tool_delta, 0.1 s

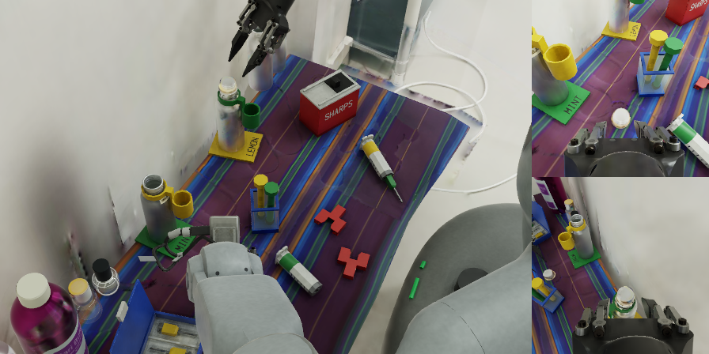R -48 860 952, -52 78 -34, -54 0 84, 48. L -61 1024 646, -3 79 62, 100 0 4, 41. Camera 1068, 0 78 62, 100 0 0

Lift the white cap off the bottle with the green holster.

R495500503500499500501 L500500500500500500501
